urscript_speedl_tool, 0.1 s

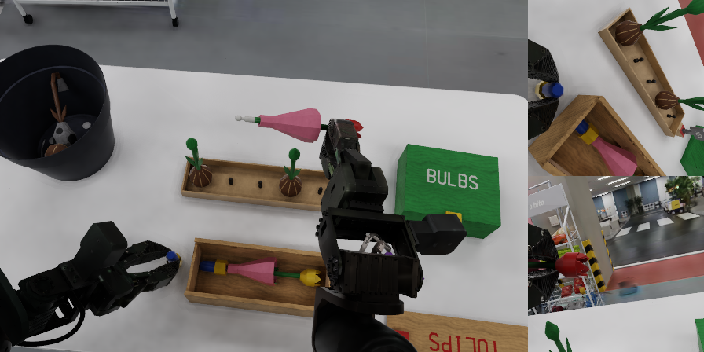R 100 583 357, -8 35 94, -23 91 -35, 8. L -165 796 220, 54 71 45, 64 0 -77, 18. Camera 831, 0 90 43, 100 0 0

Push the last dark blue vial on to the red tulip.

speedl(in_tool([0.000, 0.000, 0.000, 0.00, 0.00, 0.00]), a=5) # right
rq_move(245) # right
speedl(in_tool([0.070, 0.005, -0.084, -0.03, 0.00, -0.04]), a=5) # left
rq_move(255) # left
